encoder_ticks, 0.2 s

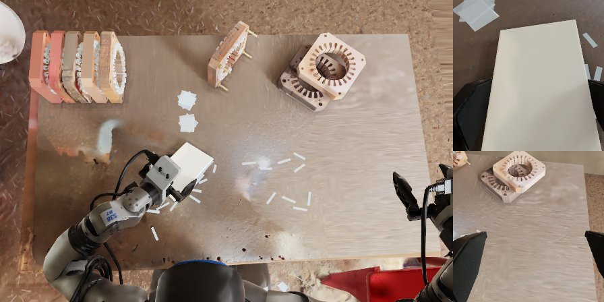R joints 38 -94 -95 12 45 74 64, 232 -367 244, 79 13 -60, 16 -99 -1, 82. L joints -34 57 -17 -37 -79 62 20, 274 62 16, 56 -55 -63, -69 -72 2, 76. Camera 146 -3 860, 20 -5 -98, -1 -100 5
2481,975,972,2188,2560,2891,2781,82,1663,2699,1860,1632,1153,2757,2276,76

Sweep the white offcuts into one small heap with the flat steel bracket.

2481,975,972,2188,2560,2891,2781,82,1593,2670,1786,1661,1209,2780,2205,61
